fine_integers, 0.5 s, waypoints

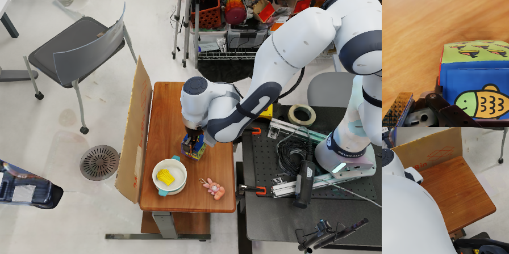R 538 17 73, -1 0 -100, 41 91 0, 72. Camera 501 565 1081, 5 -52 -85, -100 -9 -1
53791,1693,7281,-6616,-30655,-8,7180

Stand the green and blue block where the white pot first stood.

53184,1528,7681,-6720,-30682,98,3168
